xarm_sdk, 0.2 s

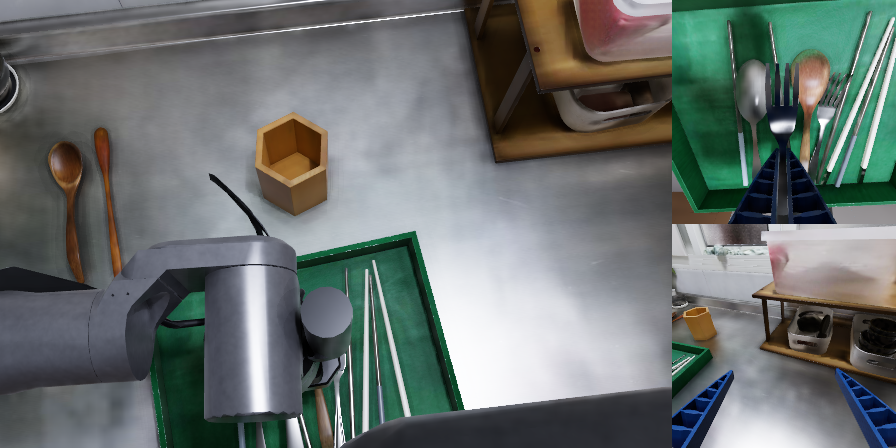R 246 -409 204, 90 37 -25, 38 -93 -1, 101. L 224 72 79, 0 0 -100, 6 -100 0, 7. Camera 140 28 841, 31 -4 -95, -12 -99 0
right.set_servo_cartesian([246.2, -409.2, 203.6, -178.8, -75.7, 21.0])
right.set_gripper_position(850)
left.set_servo_cartesian([223.8, 71.9, 78.6, -180.0, 0.2, 3.6])
left.set_gripper_position(57)

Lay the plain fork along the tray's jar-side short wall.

left.set_servo_cartesian([226.0, 71.9, 88.7, -180.1, 0.0, 3.3])
left.set_gripper_position(0)
